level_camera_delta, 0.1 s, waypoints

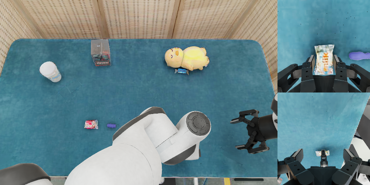R 351 707 105, -50 86 -6, -2 -8 -100, 85. L 157 827 98, 1 100 -2, -100 1 -2, 39. Camera 858, -2 93 36, 100 2 0

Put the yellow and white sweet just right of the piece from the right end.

R500500500500500500500 L504505506502497501467
